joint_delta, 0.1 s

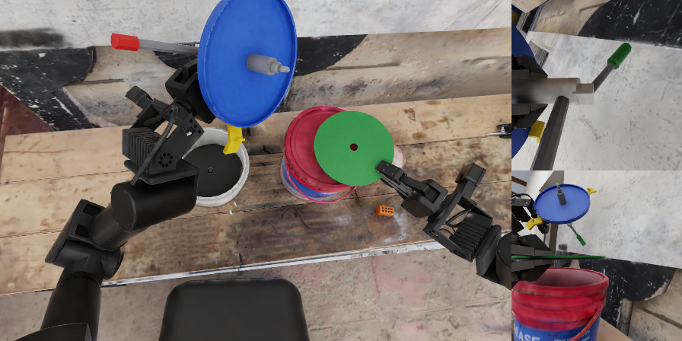R joints 133 -68 -105 -122 -153 27 39, 369 -315 245, 66 75 -2, 6 -8 -99, 5. L joints -40 18 -35 -135 140 -46 46, 514 6 418, 80 -60 4, 25 40 88, 30. Camera 151 -4 865, 33 -6 -94, -2 -100 5

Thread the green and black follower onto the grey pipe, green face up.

R460576498338563294431495 L500500500500500500500470
